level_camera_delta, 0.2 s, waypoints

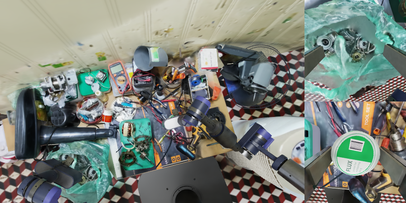R 120 1001 55, -7 100 6, 95 5 30, 66. L -357 907 -162, 4 100 0, 91 -4 -42, 90. Camera 1141, 0 99 15, 100 0 0

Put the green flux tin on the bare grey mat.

R473524435500460496495 L500500500500500500499
